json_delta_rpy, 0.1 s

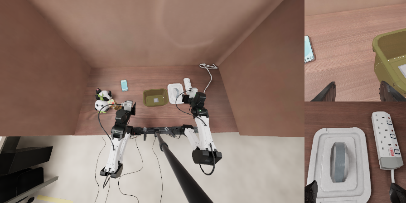R 301 -271 189, 75 -2 -66, -2 -100 0, 69. L 226 202 215, 87 -21 -44, -24 -97 -1, 45. Camera 26 45 891, 30 -1 -95, -1 -100 0

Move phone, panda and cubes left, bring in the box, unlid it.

{"right": {"position": {"x": -2.2, "y": -0.6, "z": 2.3}, "rotation": {"roll": 0.0, "pitch": -0.7, "yaw": 0.0}, "grip": 0.73}, "left": {"grip": 0.45}}
